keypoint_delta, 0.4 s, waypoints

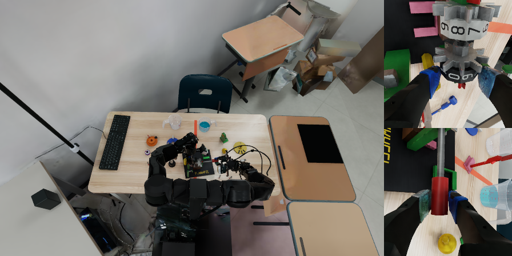R 168 1179 447, -74 53 42, -11 -71 70, 18. L 15 1166 430, 2 95 -30, 16 -30 -94, 42. Camera 1268, 2 87 50, 100 -2 0

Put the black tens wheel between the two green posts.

R500500500498487513502513488 L500506499498502509502496488
